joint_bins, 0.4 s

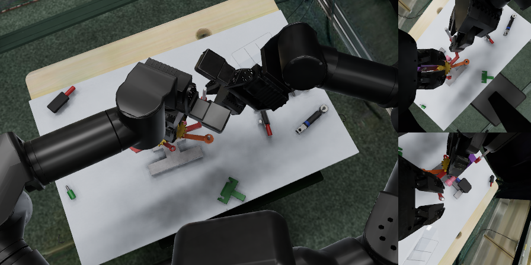R joints -69 -55 62 -117 -109 66 -36, 451 -118 121, 40 35 -85, 67 -74 1, 33. L joints -103 20 -100 -106 15 37 -79, 400 -22 152, -5 -1 -100, -66 75 3, 16. Camera 131 40 1046, 25 -12 -96, -39 -92 1

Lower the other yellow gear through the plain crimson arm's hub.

128 128 128 128 128 128 128 101 128 128 128 128 128 128 128 82
